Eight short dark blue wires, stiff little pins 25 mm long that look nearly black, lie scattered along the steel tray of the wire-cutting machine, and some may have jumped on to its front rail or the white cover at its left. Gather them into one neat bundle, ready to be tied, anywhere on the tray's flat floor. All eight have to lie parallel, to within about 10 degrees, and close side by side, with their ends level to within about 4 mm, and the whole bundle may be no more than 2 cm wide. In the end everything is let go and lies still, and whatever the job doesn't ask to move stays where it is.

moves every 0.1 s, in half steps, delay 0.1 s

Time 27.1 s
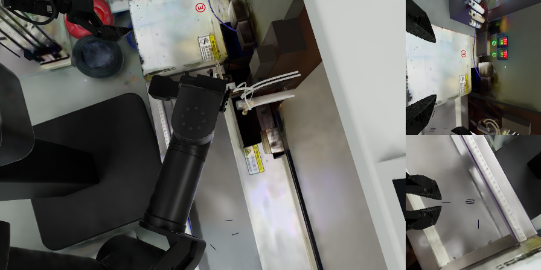C581 R503714297501600500526500597014e472630218 L460680357580558514517500402095e332609327

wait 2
R500514500
R500528498
R498534498
R496534501
R496530501
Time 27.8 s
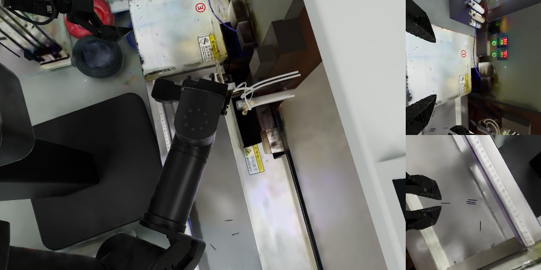C581 R504719296501600500526500596014e472630219 L460680357580558514517500402095e332609327

R496524501500500500500
R496518501
R493516503
R494514501
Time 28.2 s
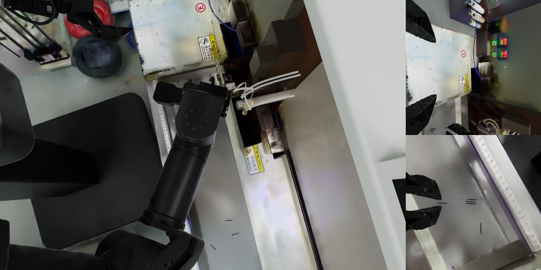C581 R504723296502600500527500596014e471631220 L460680357580558514517500402095e332609327

R494510501
R496506501
R493504503
R493504503
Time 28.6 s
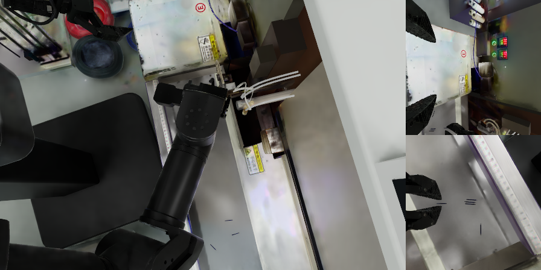C581 R504724296502600500527500596014e471631221 L460680357580558514517500402095e332609327

R493504503
R493504503500500500485
R496504501500500500485
R496504499500500500490
R496504499
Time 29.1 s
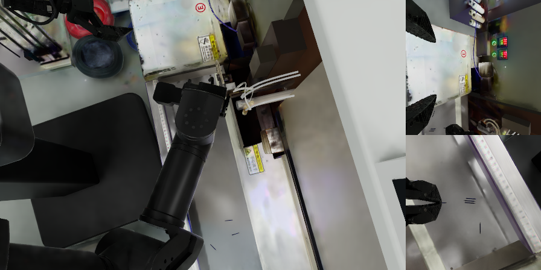C581 R504724297502600500526499596000e471631221 L460680357580558514517500402095e332609327

R496504497
R494504497
R494490497
R492476497
R493470495
R493472493
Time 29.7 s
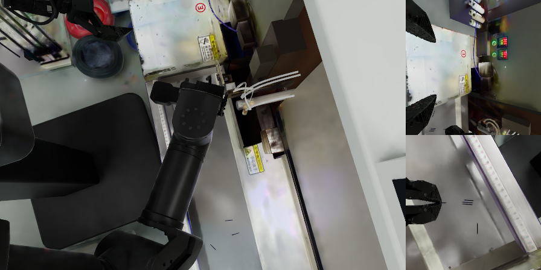C581 R502721296502600500526500597000e471631220 L460680357580558514517500402095e332609327

R495484493
R501494496
R504498499
R504496499
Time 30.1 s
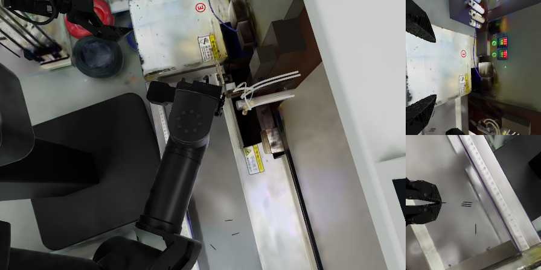C581 R501719296502600500526500597000e470631218 L460680357580558514517500402095e332609327

R504496499
R504496499
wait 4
R489492506500502502500
R478484510500504502500
R457494525500506502500
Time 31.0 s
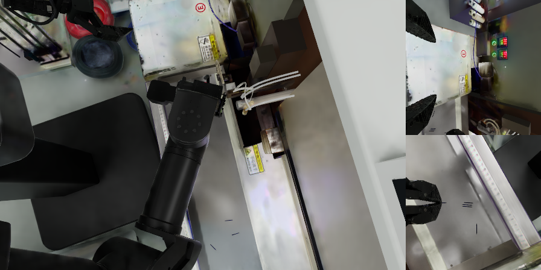C581 R501717295501600499528500596000e470631218 L460680357580558514517500402095e332609327

R443506532499508504500
R442520530501506504500
R453528524502504502500
R469528513
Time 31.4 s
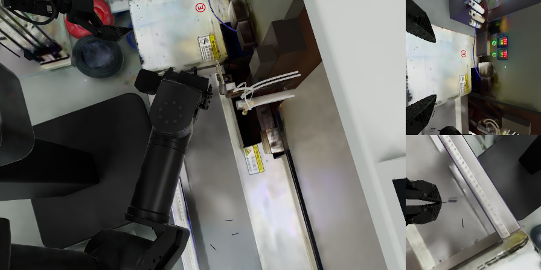C581 R492719300500600499533501594000e466634221 L460680357580558514517500402095e332609327

R480522509500502502500
R493516505
R493512503
R495506503
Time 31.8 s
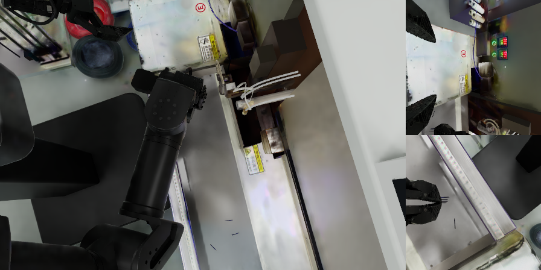C581 R490723301499600499535501594000e463635223 L460680357580558514517500402095e332609327

R495504503
R495502503
R495502503
R495502503
R495502503
hold
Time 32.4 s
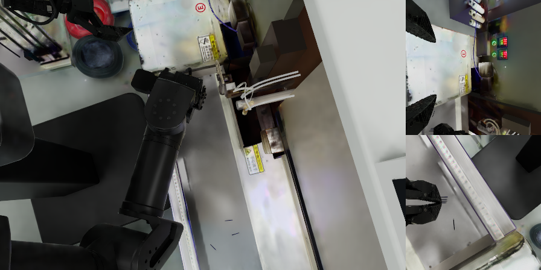C581 R489723301499600499535501594000e463635223 L460680357580558514517500402095e332609327

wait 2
R500500500500500500514
R500500500500500500509
R500500500500500500506
hold
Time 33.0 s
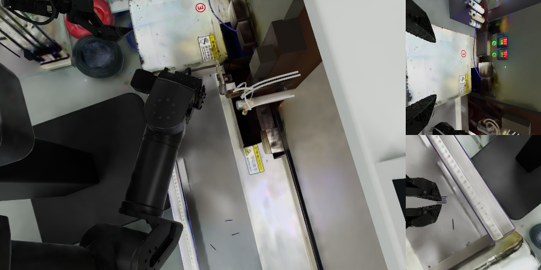C581 R489723301499600499535501594007e463635223 L460680357580558514517500402095e332609327

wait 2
R502488490500496500500
R504478478500494500500
R511474449500490498508
R517474426500488498508
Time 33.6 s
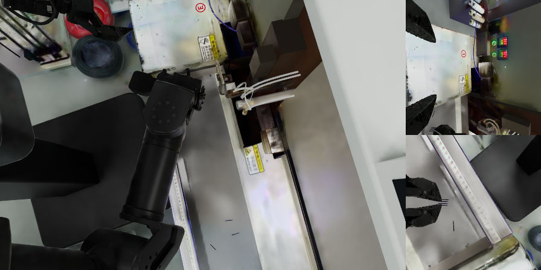C581 R489721299499600500531501595008e464634219 L460680357580558514517500402095e332609327

R527478395498486500506
R536478380498486500500
R544482370498488498500
R546484370498486498500
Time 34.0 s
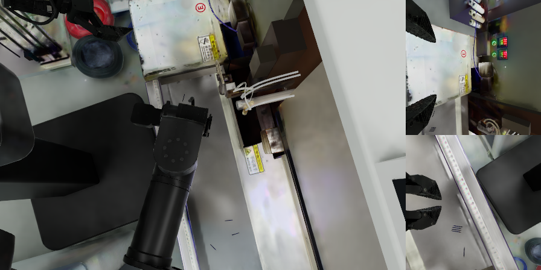C581 R493716280499600500520500598014e467627202 L460680357580558514517500402095e332609327

R548486370496486497500
R553486373496488497500
R559488375498488498500
R565490374496488497500
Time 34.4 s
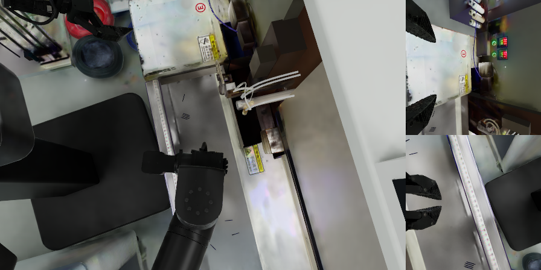C581 R501714257499600501509500600014e469615185 L460680357580558514517500402095e332609327

R569490374496488497500
R570492381498486498500
R564494402496488497500e507470483
R554494424496488497500e505484493
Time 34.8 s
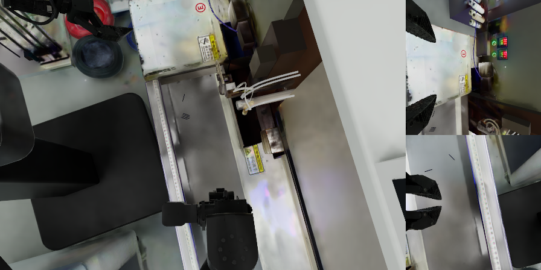C581 R512713234499600500497500600014e472604177 L460680357580558514517500402095e332609327

R534500455500492498500
R526502466498496498500
R517500483
R511498494
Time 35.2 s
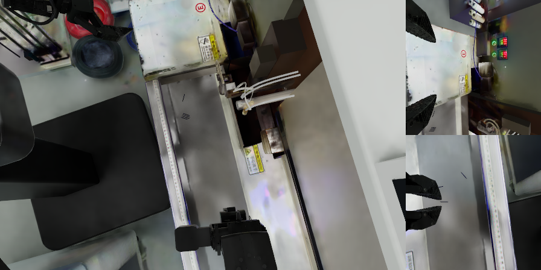C581 R518714225500600499491501600014e473602177 L460680357580558514517500402095e332609327

R504498501
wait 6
R500512500
R502526500
R500534500
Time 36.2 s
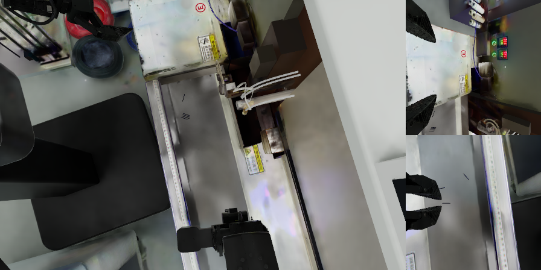C581 R519715225500600499491501600014e473603178 L460680357580558514517500402095e332609327

R500534502
R498528500
R498524500
R500520500
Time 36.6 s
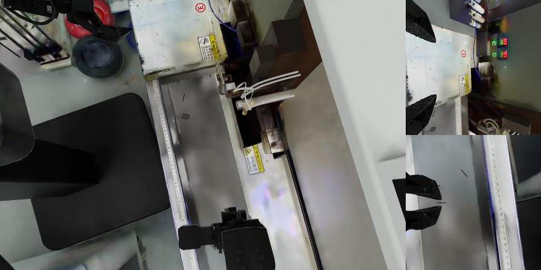C581 R519721225500600499491501600014e473606180 L460680357580558514517500402095e332609327

R500516502
R502510500
R502506500
R500504500
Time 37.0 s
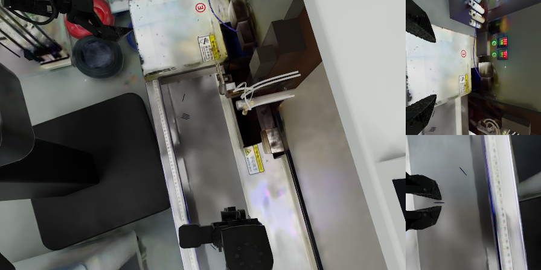C581 R519724225500600499491501600014e474607181 L460680357580558514517500402095e332609327

hold
hold
R500502498
R500502498502502500485
R500502498500502500485
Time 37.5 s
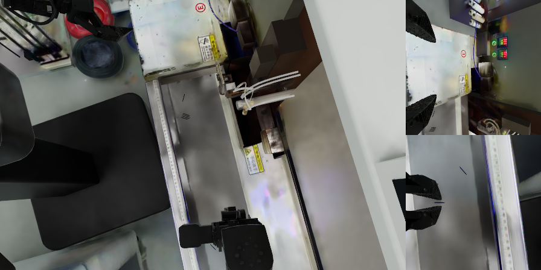C581 R519724225500600499492501600012e474607182 L460680357580558514517500402095e332609327

R499500496500502500491
R498500498
hold
hold
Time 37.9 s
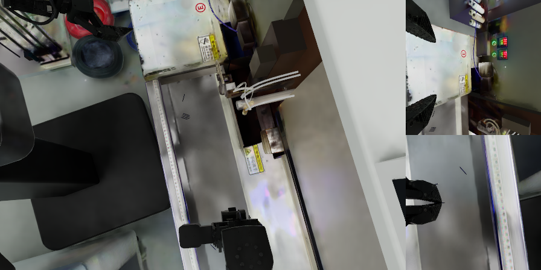C581 R519724225500600499492501600000e473607181 L460680357580558514517500402095e332609327

R498486500
R498472502
R501468504
R499472508
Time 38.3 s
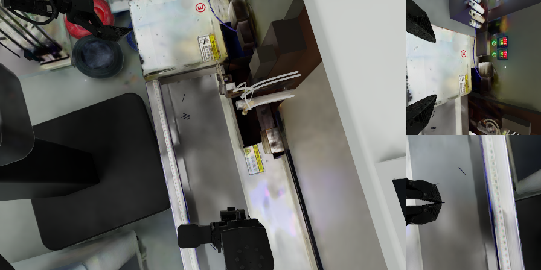C581 R518721226500600499492500600000e473606180 L460680357580558514517500402095e332609327

R499484506
R502494500
R503498496
hold
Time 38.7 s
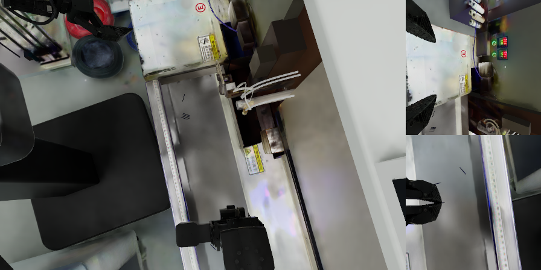C581 R518718227500600500492500600000e473605179 L460680357580558514517500402095e332609327

hold
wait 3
R494496513500502500500
R485492526500506500500
R469492549500510500500
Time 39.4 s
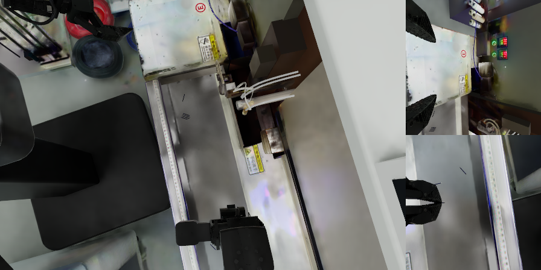C581 R517717228500600499494501600000e472605179 L460680357580558514517500402095e332609327

R456494565500514500500
R440498597502514502500
R430500616504514503500
R430502632506512503500
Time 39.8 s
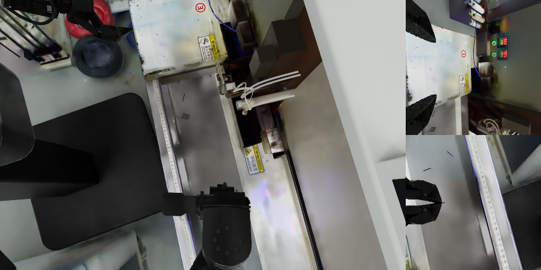C581 R510716241501600497506503600000e470610181 L460680357580558514517500402095e332609327

R432504632504512503500
R439506635504514503500
R440508640504514503500e470578588
R449510639504514501500e470574600
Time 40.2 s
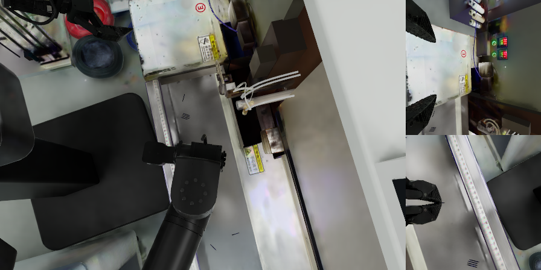C581 R499716265501600497517502599000e466622193 L460680357580558514517500402095e332609327

R450512643506514503500
R461514629504514503500
R470514621502514500500
R480512590502512500500
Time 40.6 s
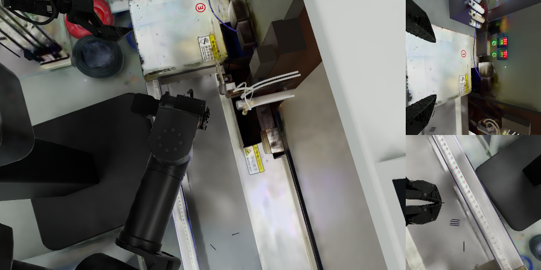C581 R491719290500600498528501596000e461634211 L460680357580558514517500402095e332609327

R484510566502508502500
R493512537500506500500
R495510528
R495510515502502500500
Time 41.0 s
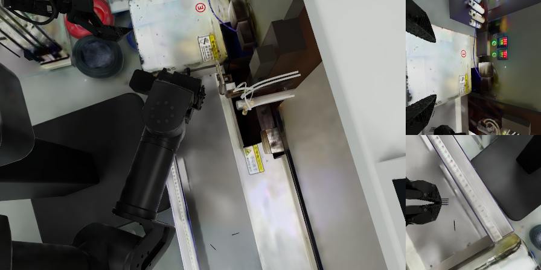C581 R489722301500600499534501594000e459637223 L460680357580558514517500402095e332609327

R498508510
R499504506e511496504
R497502506e514496502
hold
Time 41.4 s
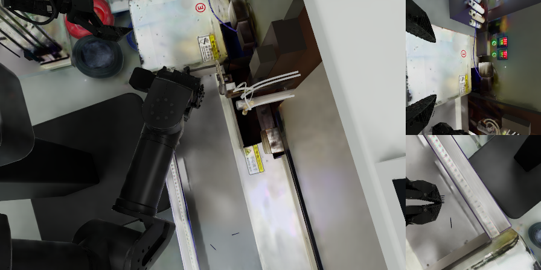C581 R488723302499600500535501594000e460637224 L460680357580558514517500402095e332609327

hold
hold
hold
R502500500500500500514
R500500500500500500508
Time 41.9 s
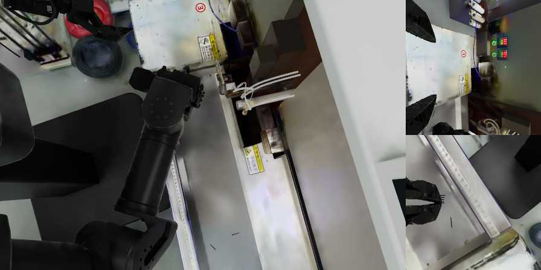C581 R488723303499600500535501594001e461636224 L460680357580558514517500402095e332609327

R500500500498500500506
hold
hold
hold
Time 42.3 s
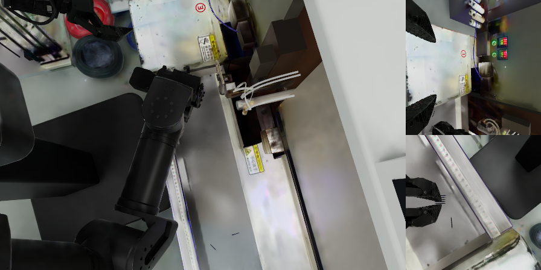C581 R488723303500600499535501594007e461636224 L460680357580558514517500402095e332609327

R502490490500496500500
R504480478500492500500
R511476449500486500508
R519476426500482500508
R529480395498482498506
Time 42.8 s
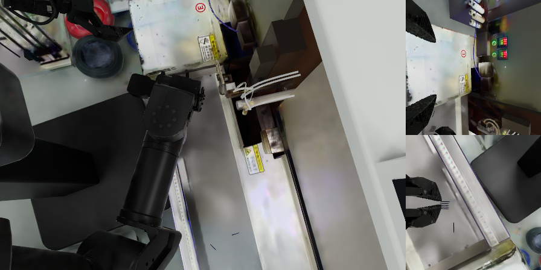C581 R489719297499600500527500596010e463634217 L460680357580558514517500402095e332609327

R533482382498482498500
R537486373498482500500
R541486373498482500500
R547488372496482497500
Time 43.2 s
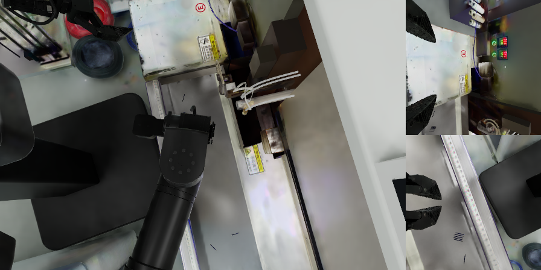C581 R495716276499600500513500599014e467626198 L460680357580558514517500402095e332609327

R549488375496482497500
R553490375498482498500
R557490376498482498500
R561492375496482497500
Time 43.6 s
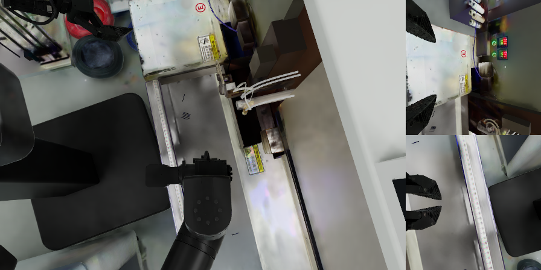C581 R503714253499600501498499600014e470613184 L460680357580558514517500402095e332609327

R564492380496484497500
R566492380496484497500
R568494382496482497500
R560496405496482497500
